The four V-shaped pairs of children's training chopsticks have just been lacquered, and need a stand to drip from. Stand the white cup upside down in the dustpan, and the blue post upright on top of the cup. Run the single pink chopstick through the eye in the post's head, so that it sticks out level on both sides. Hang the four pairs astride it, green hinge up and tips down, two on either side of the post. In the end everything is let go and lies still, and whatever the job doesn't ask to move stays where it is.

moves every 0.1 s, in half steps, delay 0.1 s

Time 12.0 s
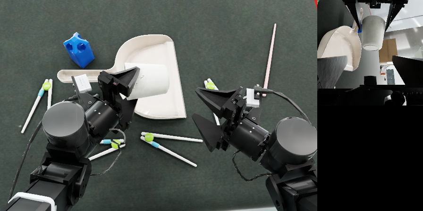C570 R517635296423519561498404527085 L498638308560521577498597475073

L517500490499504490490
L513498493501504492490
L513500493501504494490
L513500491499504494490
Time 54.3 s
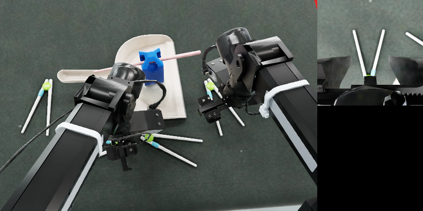C570 R543667304501600498408500461071 L472668288491600496473501596039

R506496499 L498504498
R504498498
hold
hold
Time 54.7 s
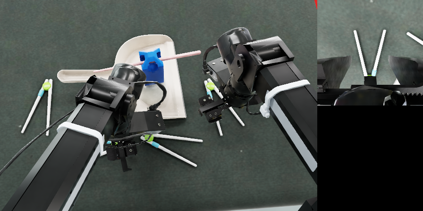C570 R544667304502600498408501461071 L472668287490599496474502597039

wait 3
R500512502 L500514500
R500524502 L500526500
R500530500 L502532500
R500524500 L502520500
R500522498 L500514502
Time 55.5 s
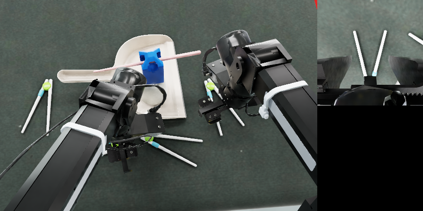C570 R544669304502600498408501461071 L472672287490599495474502597039

R500524498 L500516502
R500524500 L500518500
R500524500 L498518500
R500524498 L500518500
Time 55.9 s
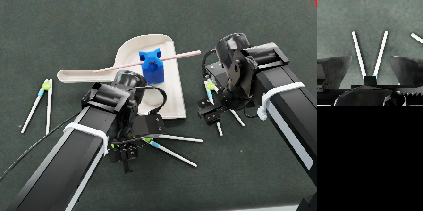C570 R544672305502600498408501461071 L472675287490599496474502597039

R500524498 L500516502
R500518498 L498512500
R500512498 L498506500
R502510498
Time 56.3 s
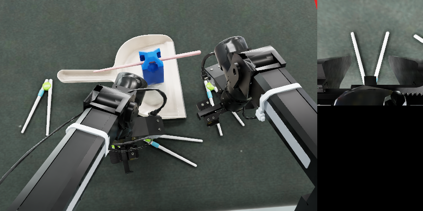C570 R544674305502600498408501461071 L472677287490599496474502597038

R502510498
R500510498
R500510498
R500508498
R500504498
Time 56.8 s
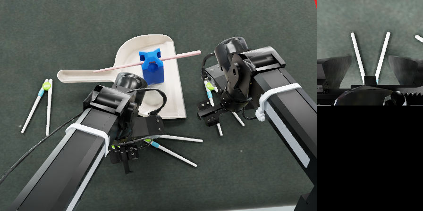C570 R544675304502600498408501461071 L472677287490599496474501597038

hold
hold
R500500500500500500463 L500498500500498500462
R500496500500500500463 L500496500500500500462
R498496498498500500477 L500496496498500500477
